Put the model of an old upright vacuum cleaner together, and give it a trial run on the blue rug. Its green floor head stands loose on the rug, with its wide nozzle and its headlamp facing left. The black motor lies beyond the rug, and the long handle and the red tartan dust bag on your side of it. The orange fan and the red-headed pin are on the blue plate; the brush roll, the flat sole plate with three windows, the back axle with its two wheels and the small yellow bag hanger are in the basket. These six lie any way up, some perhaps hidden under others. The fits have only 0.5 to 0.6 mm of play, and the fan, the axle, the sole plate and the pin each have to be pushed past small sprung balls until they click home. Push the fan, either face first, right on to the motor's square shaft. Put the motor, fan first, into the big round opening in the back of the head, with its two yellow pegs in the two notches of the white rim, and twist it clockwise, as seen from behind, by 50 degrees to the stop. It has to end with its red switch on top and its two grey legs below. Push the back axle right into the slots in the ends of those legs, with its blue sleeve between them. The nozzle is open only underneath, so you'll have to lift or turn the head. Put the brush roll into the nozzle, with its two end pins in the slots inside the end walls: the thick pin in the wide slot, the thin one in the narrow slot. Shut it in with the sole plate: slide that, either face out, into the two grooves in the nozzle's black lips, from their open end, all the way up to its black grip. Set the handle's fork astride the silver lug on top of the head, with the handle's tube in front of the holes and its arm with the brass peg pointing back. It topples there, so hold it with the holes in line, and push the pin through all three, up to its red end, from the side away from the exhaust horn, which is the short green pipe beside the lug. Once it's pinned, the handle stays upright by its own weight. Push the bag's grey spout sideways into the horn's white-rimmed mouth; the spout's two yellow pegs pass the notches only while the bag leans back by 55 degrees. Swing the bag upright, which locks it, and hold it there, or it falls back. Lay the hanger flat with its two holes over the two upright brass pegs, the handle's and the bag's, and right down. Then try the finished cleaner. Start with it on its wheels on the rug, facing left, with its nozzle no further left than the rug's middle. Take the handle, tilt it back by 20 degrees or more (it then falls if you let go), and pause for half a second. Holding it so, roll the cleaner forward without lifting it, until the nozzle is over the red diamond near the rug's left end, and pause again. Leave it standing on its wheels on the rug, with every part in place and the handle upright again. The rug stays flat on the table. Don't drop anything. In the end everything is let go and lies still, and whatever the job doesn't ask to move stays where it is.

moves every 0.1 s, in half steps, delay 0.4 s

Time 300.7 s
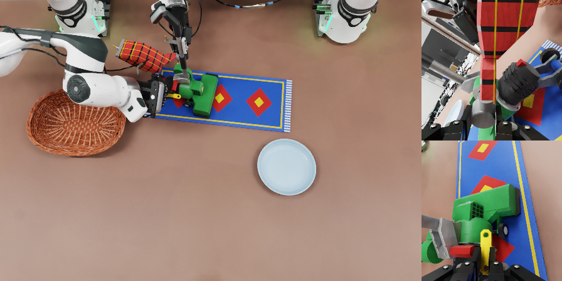C570 R462735376553577535483550415014e320658396 L471732410512523404444582513031e552642455

hold
hold
hold
hold
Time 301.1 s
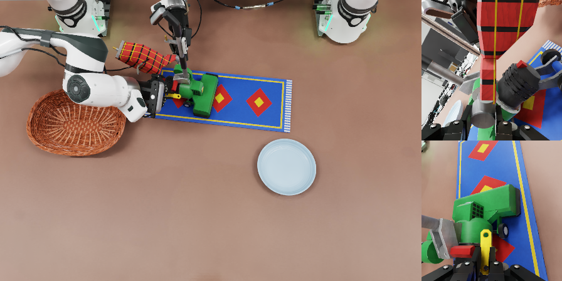C570 R462735376553577535483550415014e320658396 L471732409512524404444582513031e552642454

L498498496
L499498494
L498498490
L497498485
L497498482
L496498479
L496498479
L496498479
L497498485
L498498490
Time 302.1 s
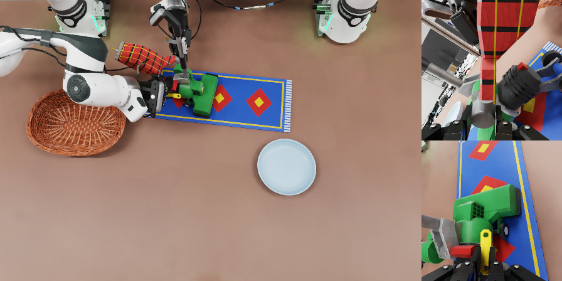C570 R462735376553577535483550415014e320658396 L470732407512524404444582513031e553642454

L498498496
L498498496
L498498496
L498498496
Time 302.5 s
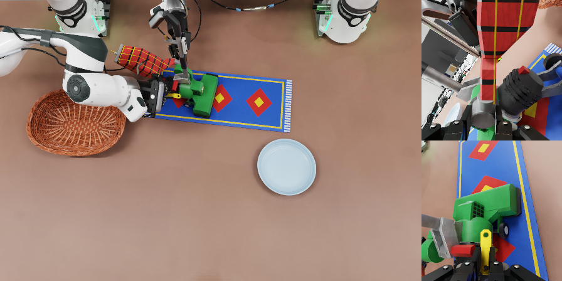C570 R462735376553577535483550415014e320658397 L470732405512524404444582513031e553641453

L498498496
L498498496
L498498496
L498498496
